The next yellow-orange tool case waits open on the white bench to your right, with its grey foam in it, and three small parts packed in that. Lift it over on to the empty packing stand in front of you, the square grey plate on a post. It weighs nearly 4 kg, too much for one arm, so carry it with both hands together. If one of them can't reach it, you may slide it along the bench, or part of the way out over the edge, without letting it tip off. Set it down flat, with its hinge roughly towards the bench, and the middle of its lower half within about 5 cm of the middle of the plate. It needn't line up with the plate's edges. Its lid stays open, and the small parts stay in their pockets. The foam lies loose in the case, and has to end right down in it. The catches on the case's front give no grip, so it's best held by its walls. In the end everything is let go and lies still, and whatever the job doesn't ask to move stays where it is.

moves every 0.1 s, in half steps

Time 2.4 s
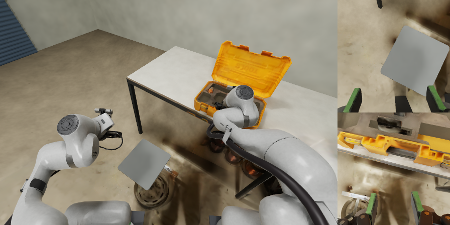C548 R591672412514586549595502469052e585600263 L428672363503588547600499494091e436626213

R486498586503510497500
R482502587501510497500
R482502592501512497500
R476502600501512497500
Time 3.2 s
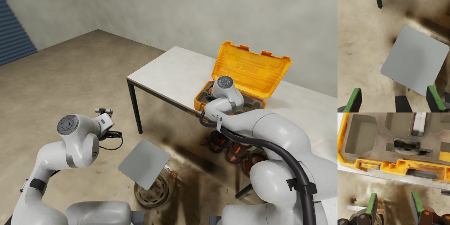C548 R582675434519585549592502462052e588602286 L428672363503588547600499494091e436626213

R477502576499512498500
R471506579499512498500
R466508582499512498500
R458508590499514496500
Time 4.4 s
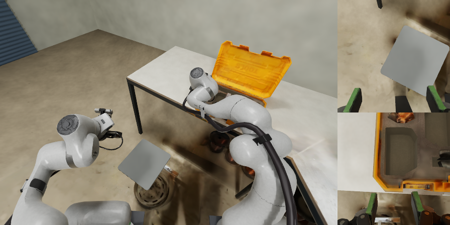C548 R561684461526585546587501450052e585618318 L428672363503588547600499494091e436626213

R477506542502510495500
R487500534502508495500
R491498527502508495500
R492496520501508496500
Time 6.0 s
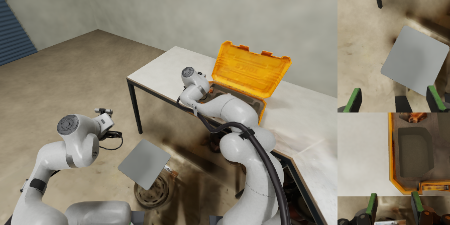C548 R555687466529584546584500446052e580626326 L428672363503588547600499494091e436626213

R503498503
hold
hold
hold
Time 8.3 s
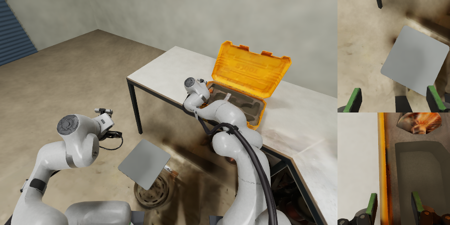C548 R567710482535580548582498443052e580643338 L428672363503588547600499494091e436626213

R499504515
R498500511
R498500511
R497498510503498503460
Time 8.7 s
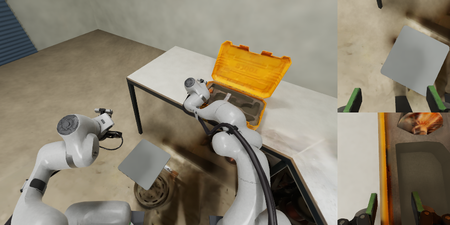C548 R567711482535580548582498443052e580644338 L428672363503588547600499494091e436626213

R497500510503498503460
R497500510503498503460
R498502505501498502462
R501502502501500502473
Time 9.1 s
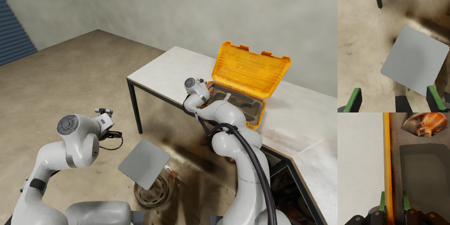C548 R566710484534580550583500444024e580644338 L428672363503588547600499494091e436626213

R504502501500500500477
R504502501500500500477
R504502501500500500477
R504502501
R504502501
R504502499
R504502501
R504494501
R504486499
R504478499
R504470499
R504470499
R504470499
R504470499
R504470499
R504470499
R504470499
R504470499
R504470499
R504470499
R504472499
R504472499
R504472501
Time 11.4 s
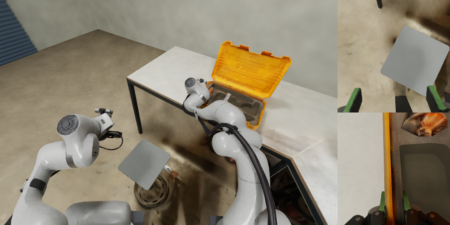C548 R566710484533580549583500444024e580644338 L428672363503588547600499494091e436626213

R504472501
R504472501
R504474501
R504476501
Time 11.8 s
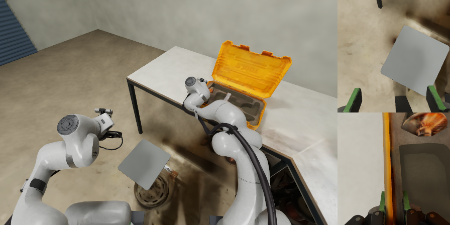C548 R567709484533580549583500444024e580644338 L428672363503588547600499494091e436626213

R503480501
R502486499
R502490499
R500492500
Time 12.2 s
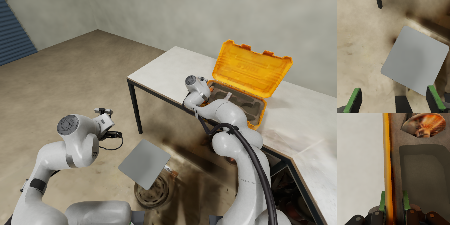C548 R567706484534580550583500444024e580643338 L428672363503588547600499494091e436626213

R500496500
hold
hold
hold
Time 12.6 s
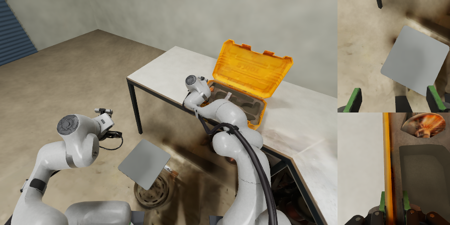C548 R567705484534580550583500444024e580642337 L428672363503588547600499494091e436626213

hold
R499502496
R497502491500498500490
R496502478500494500490
R495502463500490500490
R494502441500486500490
R493500422500480500490
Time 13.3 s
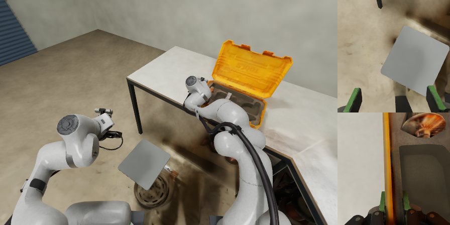C548 R567706480533580549584499446024e581638335 L428672363503588547600499494091e436626213

R494500402503476501490
R495500387503474501490
R497500403503480501490
R499500403503480501490
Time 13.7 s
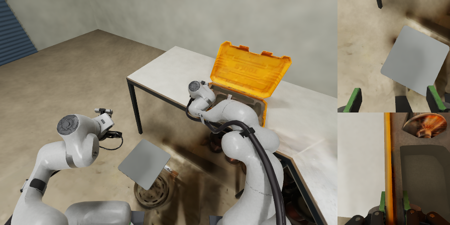C548 R566706469528580552589498455024e584626327 L428672363503588547600499494091e436626213

R500498406503482501490
R501498419503484503490
R501496432503486503490
R499506451503490503490
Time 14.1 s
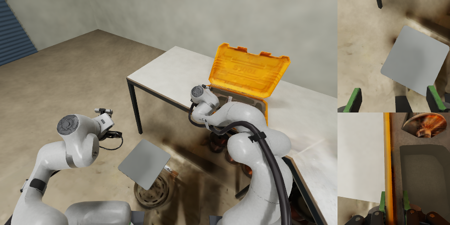C548 R567706461525580554592498460024e586620320 L428672363503588547600499494091e436626213

R499518468503494503490
R499526479503496503490
R498532490504498505490
R499528496506500506490
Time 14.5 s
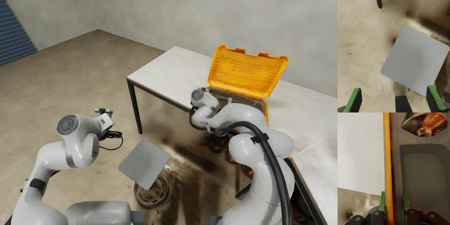C548 R566710457525581553593496463024e586618318 L428672363503588547600499494091e436625214

R500524500506500506490
R500524500506500506490 L509500512500500500461
R500524500505500507490 L515500524502502499461
R500524500505502507529 L533502550504504499464
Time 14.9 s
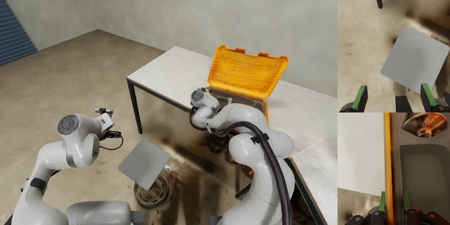C548 R566710457525580554593496463024e586618318 L428673364503588547600500494072e436624215

R500524500505502507529 L549502572504504499475
R500524500505502507529 L554502574503504497486
R494534489499502509519 L561502580503504497500
R486548479495502510509 L565500585502504495500
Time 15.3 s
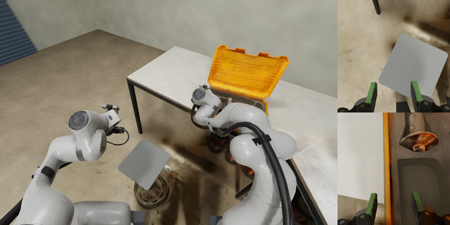C548 R568704459525578558593497463052e586617317 L434673373504587549600501491052e434618221

R486540478493502509500 L570500589502504495500
R486534479495502508500 L558498573
R487508475494502506500 L561500574502502495500
R485488471492502507500 L564500577502502495500
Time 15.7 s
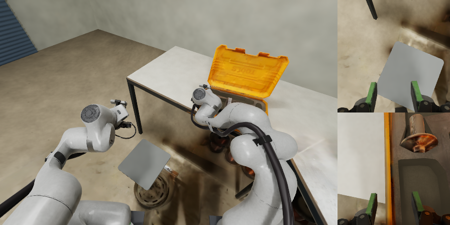C548 R568701459525577559593499463052e586616315 L442674383505586550599501488052e433611231

R485470465492502507500 L572500582504502494500
R486484462489502506500 L560500567
R502486459487500505500 L564502571502502495500
R519488457484500504500 L569502573502502495500
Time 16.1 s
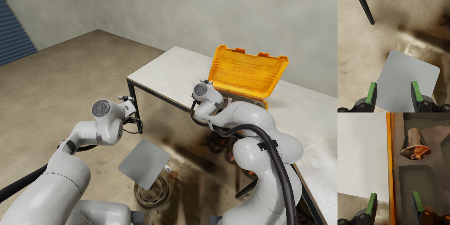C548 R567690458524576561593500463052e586613311 L449675391507585552599501486052e434606241

R532484459482500504500 L577500578504502494500
R526496461484500504500 L566500565502502495500
R540510462485500505500 L569502567502502495500
R553524464483500506500 L571504568504502494500
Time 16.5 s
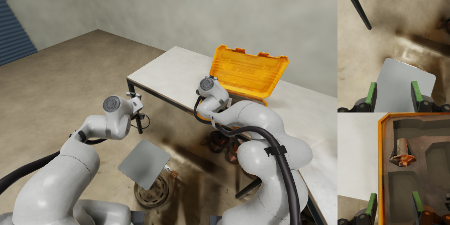C548 R574682456524577560593500462052e588610306 L458675400508584553599501484052e435603251

R569532467481500507500 L580504575504502494500
R553538470483500506500 L567504561504502492500
R556542473483498506512 L569504562502502495500
R557548475484498508512 L572504565504502494500
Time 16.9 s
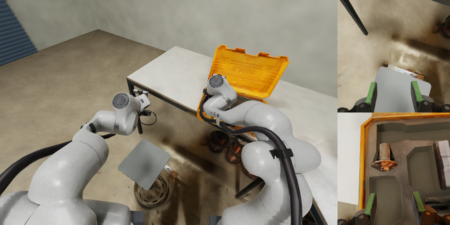C548 R584679454525578557592499461054e590608304 L465676407510583555598501481052e437601259

R566550476484498508510 L583504570504502494500
R552550479486498507500 L568504558
R555548480488496509500 L569506560503500497500
R555548482488496509500 L572506563504502499500
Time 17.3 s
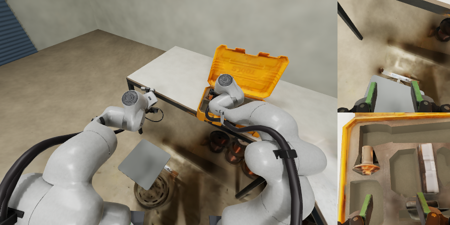C548 R597680453525580554592498461064e593608302 L477677415513582556598499479052e439600269

R569548484489496510500 L580506569506502498500
R552546485490496508500 L563504558
R557546486491496510500 L564506560506500498500
R557548488489498510500 L567506561506500498500
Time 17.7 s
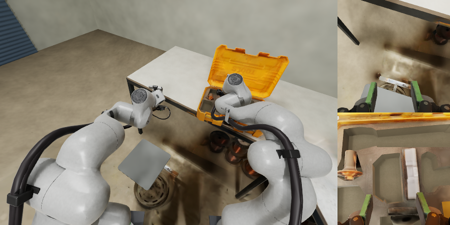C548 R608680452524582553592498462064e595608302 L487678421514581557597499477052e441600278

R567546486489498510500 L579506565506502498500
R554546489490498508500 L566506555
R556544490490496508500 L569508556505502496500
R557544494491496510500 L572508559505502496500
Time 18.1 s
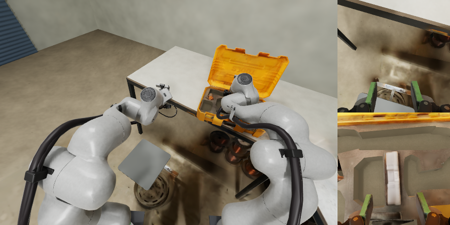C548 R619680450524583550592497462064e597608302 L497679427516580558597499475052e443601287

R569542496491496510500 L582508562505502496500
R555542499491498510500 L568506552
R558542502491498510500 L574508552505502496500
R559546504491498510500 L580508552505502496500
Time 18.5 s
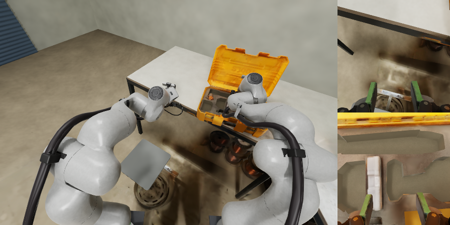C548 R630679448523584550592497462064e600608301 L506681433517579559596500473052e444603295

R568548505489498510500 L592508554507502495500
R554550508489498510500 L578506546505502496500
R558552509490498512500 L580510546505502496500
R561552510488498513500 L583510549505502496500
